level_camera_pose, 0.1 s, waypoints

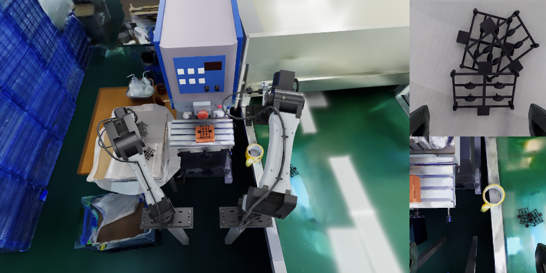R 199 629 455, 0 89 46, 100 0 0, 98. L -381 986 622, -11 90 43, 94 -4 34, 81. Camera 1106, -1 85 52, 100 1 0
R550657364500589546600500500098 L405747406489590543594496534081

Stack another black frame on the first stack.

L405745408491588547595493531082
